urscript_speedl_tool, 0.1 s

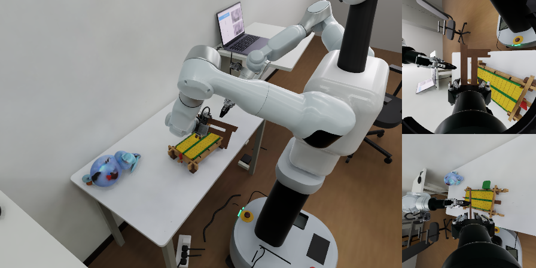R 98 725 934, -51 76 -40, 37 61 70, 24. L 35 771 918, 37 61 70, -29 79 -54, 68. Camera 962, 0 67 74, 100 0 0

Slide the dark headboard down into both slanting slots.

speedl(in_tool([-0.003, 0.004, 0.083, 0.00, 0.00, 0.00]), a=5) # right
rq_move(182) # right
speedl(in_tool([0.000, 0.000, 0.000, 0.00, 0.00, 0.00]), a=5) # left
rq_move(172) # left
